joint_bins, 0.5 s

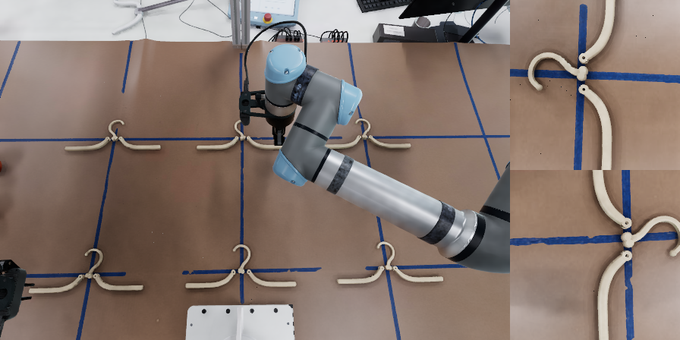R joints 40 -41 75 -90 115 -29, 566 -117 75, 0 -6 -100, 100 -5 0, 25. L joints -11 -57 -124 -134 -97 5, 173 499 75, 0 0 -100, -100 -2 0, 25. Camera 190 -22 798, 36 -3 -93, -3 -100 2

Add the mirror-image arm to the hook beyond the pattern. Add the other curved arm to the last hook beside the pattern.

129 127 130 126 128 127 72 127 130 127 127 127 129 71
